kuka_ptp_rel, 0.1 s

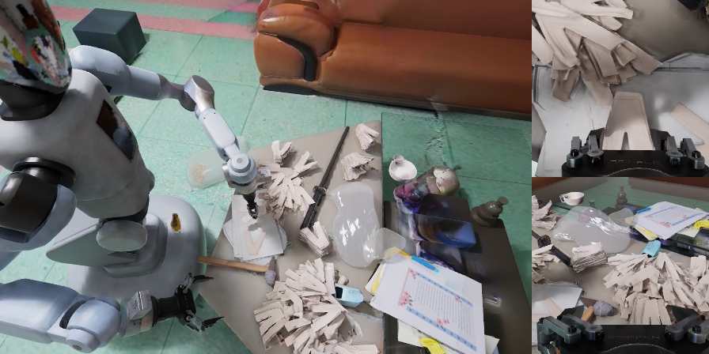R joints -112 77 71 135 19 -32 -37, 304 -328 259, 79 22 -57, 26 -97 -2, 103. L joints 10 -66 48 -90 -135 17 -80, 423 29 63, 10 -1 -100, 11 -99 2, 58. Camera 409 -527 1086, 6 57 -82, 99 -11 0

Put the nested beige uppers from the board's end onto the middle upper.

L: PTP_REL {A1 -0.68, A2 -3.72, A3 0.08, A4 3.77, A5 -1.87, A6 0.17, A7 -0.31}
L: GRIP(42.1)
